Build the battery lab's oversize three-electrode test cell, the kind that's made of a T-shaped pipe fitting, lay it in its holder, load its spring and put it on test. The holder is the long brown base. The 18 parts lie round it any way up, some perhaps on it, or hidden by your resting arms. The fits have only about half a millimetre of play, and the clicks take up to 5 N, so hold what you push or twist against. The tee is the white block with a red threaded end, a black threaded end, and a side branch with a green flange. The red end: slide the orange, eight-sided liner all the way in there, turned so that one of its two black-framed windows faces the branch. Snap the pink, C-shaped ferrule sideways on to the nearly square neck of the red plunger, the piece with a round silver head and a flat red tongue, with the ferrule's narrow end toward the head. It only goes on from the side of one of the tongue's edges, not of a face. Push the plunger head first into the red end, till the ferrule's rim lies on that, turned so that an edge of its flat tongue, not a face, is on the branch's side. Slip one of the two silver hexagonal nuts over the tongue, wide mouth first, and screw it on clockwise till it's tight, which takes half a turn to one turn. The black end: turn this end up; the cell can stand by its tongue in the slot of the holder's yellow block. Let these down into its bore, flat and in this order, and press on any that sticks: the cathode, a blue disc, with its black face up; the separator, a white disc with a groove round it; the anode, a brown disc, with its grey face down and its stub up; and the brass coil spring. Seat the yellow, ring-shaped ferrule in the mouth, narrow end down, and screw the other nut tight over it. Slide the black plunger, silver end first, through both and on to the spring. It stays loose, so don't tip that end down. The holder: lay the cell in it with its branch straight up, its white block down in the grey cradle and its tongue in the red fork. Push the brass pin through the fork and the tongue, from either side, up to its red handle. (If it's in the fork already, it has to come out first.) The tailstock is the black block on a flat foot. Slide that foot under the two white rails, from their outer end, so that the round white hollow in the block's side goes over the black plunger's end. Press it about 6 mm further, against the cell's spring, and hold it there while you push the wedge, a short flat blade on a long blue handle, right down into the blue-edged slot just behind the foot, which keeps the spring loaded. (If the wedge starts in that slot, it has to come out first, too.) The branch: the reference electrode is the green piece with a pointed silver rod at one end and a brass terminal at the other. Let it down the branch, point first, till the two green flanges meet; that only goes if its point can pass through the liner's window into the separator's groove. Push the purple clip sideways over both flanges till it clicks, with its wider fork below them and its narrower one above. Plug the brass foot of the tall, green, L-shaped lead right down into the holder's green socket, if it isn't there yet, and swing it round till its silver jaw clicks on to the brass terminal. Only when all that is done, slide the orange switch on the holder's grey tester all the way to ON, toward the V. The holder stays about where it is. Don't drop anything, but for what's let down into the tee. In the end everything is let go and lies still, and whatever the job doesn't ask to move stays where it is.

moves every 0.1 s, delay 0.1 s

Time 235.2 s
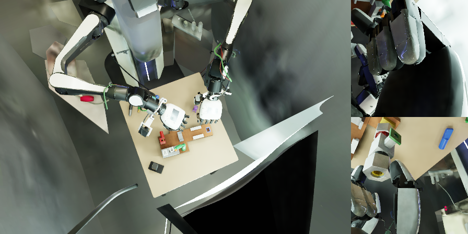C574 R497828341531580551414500552036 L526831354422562510508526404034

R500501502499511501490
R500501502499511501490
R500501502500510501490
R499501501500510501490
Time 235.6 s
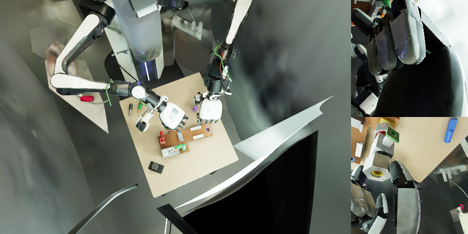C574 R497828342539581545424501565036 L526831354422562510508526404034

R500500500500500500490
R500500500500500500490
hold
hold
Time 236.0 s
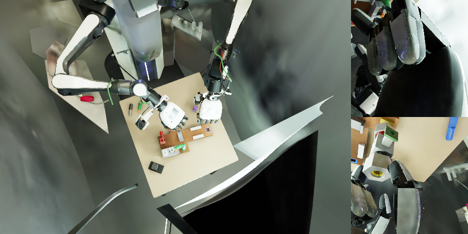C574 R497828342541581543427500568036 L526831354422562510508526404034

hold
hold
R500500500500500500521
R501500501500500500521
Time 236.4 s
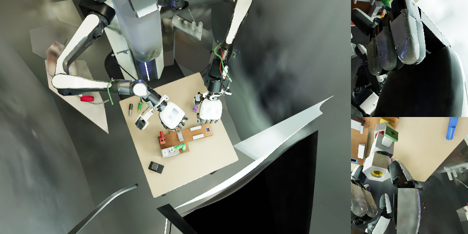C574 R497828342541581543427501569037 L526831354422562510508526404034

R497486500500500500512
R494471498500499500509
R491460501497495493482
R486457503493492488481
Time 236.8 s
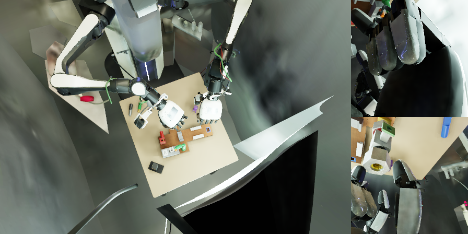C574 R496822342540581543426500567044 L526831354422562510508526404034

R475466509492490487488
R469473512491489488495
R463483514490490489500
R461488515490492490500
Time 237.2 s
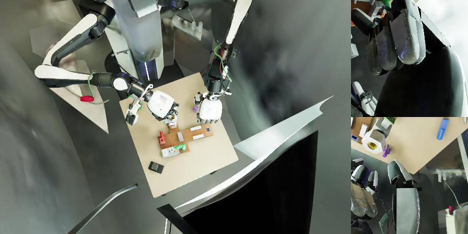C574 R490811346544580541418517555031 L526831354422562510508526404034

R468494510492495494500
R469502510494496498500
R467509513492495500500
R465511517493495500500
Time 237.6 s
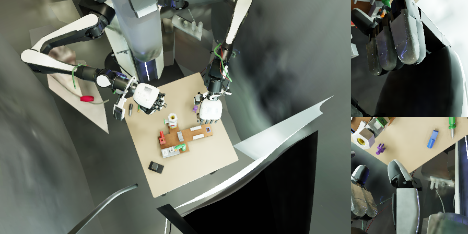C574 R477808351547581535414531541031 L526831354422562510508526404034

R465518514494495504500
R467523512495495507500
R470525512497495509500
R473528513499494509500
